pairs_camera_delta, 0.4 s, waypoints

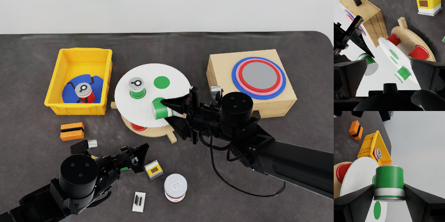R -4 -5 642, -87 -27 42, -7 -76 -65, 43. L -75 97 621, 56 -39 73, -67 31 67, 70. Camera 734, -1 -51 -86

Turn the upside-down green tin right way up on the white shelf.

R: position x=-3 y=-27 z=+26 rotation rx=+13.6 ry=+21.8 rz=-8.8 grip=-43 | L: position x=-18 y=+8 z=+23 rotation rx=-25.0 ry=-2.8 rz=-10.8 grip=+6
